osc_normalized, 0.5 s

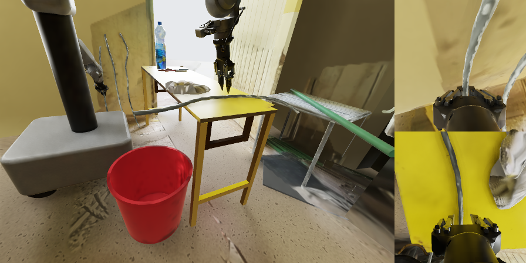R 587 -472 41, 27 3 -96, -2 100 3, 41. L 86 638 -277, 8 55 -83, 99 -11 3, 13. Camera 176 -1029 199, 42 78 -47, 90 -43 7

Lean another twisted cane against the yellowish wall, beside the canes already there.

[0.024, -0.011, -0.085, -0.002, 0.002, 0.004, 0.06, 0.002, 0.000, -0.001, 0.000, 0.000, 0.000, 1.00]
